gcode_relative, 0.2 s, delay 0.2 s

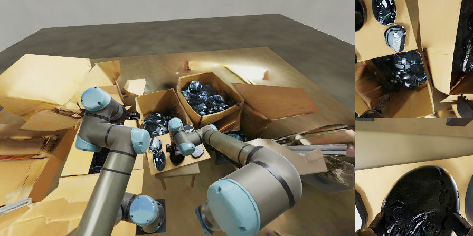R 332 35 437, 0 -1 -100, -6 100 -1, 87. L 377 281 763, 49 -1 -87, 1 100 0, 87. Camera -123 53 1306, 66 -4 -75, -9 -100 -3

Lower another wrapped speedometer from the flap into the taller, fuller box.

T1 G91 G1 X-0.4 Y0.1 Z-2.9 A0.0 B0.0 C0.0 S87.6
T2 G91 G1 X0.0 Y0.0 Z0.0 A0.0 B0.0 C0.0 S87.6
